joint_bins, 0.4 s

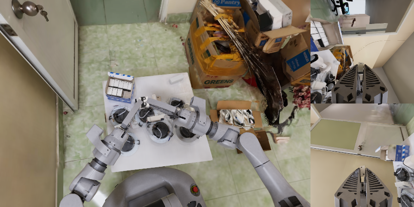R joints -58 -36 -3 -92 108 -41 23, 556 -108 242, 67 74 9, 16 -2 -99, 20. L joints 51 -10 -13 -93 -65 64 -21, 562 -63 242, 60 -79 12, -16 2 99, 21. Base. Camera 328 39 917, 30 -22 -93, -36 -93 11

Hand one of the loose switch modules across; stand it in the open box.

128 128 128 128 128 128 128 85 127 128 128 128 128 128 128 25 128 128 128
